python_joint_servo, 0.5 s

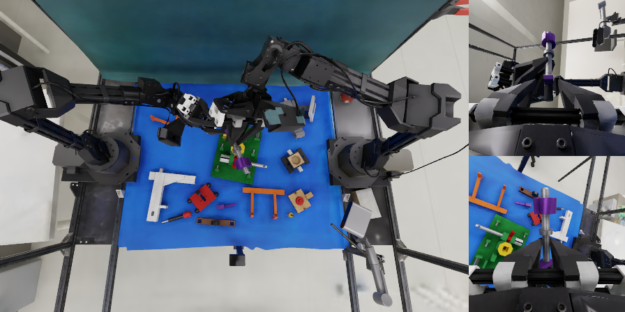R joints -14 13 -27 40 91 -120, -16 6 350, -58 30 -76, -21 85 49, 10. L joints 27 6 36 60 -87 59, 21 38 332, -57 -74 36, -5 -40 -91, 35. Camera -147 15 801, 21 -2 -98, 2 -100 2
right.servo_j([-0.245, 0.231, -0.467, 0.705, 1.590, -2.099])
right.gripper.move(0.010)
left.servo_j([0.464, 0.103, 0.623, 1.041, -1.513, 1.027])
left.gripper.move(0.035)

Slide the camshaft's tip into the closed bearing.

right.gripper.move(0.000)
left.servo_j([0.435, 0.110, 0.596, 1.025, -1.477, 1.016])
left.gripper.move(0.034)
